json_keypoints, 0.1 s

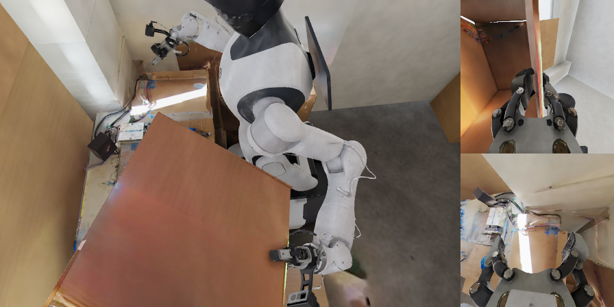R 437 -421 589, 81 23 -53, 9 -95 -29, 120. L 56 567 859, 78 2 63, -63 -5 78, 10. Camera 160 665 1556, -4 -48 -88, -100 9 0
{"right": {"points": [339.0, -449.6, 652.7, 430.8, -354.6, 609.4, 442.8, -488.2, 568.6]}, "left": {"points": [-37.2, 565.1, 783.2, 46.8, 566.7, 870.2, 65.4, 568.1, 847.2]}}

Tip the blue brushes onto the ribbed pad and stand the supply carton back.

{"right": {"points": [339.0, -449.6, 652.6, 430.8, -354.6, 609.3, 442.8, -488.3, 568.7]}, "left": {"points": [-110.8, 581.7, 795.6, -14.5, 599.2, 865.7, -4.4, 600.6, 848.5]}}
